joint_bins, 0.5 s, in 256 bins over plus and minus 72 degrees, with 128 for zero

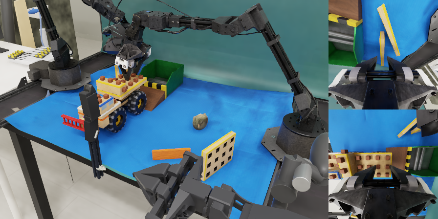R joints 3 37 -35 -1 73 2, -25 107 142, 0 27 -96, 100 1 1, 45. L joints 28 -12 44 18 56 93, 171 264 98, 26 7 -96, -26 97 0, 33. Camera -777 -448 546, 75 42 -51, 49 -87 0

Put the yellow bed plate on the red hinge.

128 128 130 129 126 128 1 128 128 128 128 128 128 136
